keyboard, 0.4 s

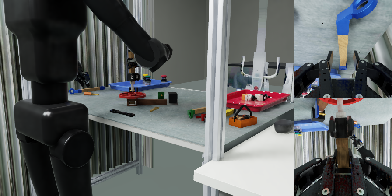R -70 102 1330, -52 31 79, -84 -3 -54, 23. L -376 242 1702, 31 85 42, -81 0 59, 44. Camera 289, 0 19 98, 100 1 0

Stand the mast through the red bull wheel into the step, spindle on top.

R> f24 x10
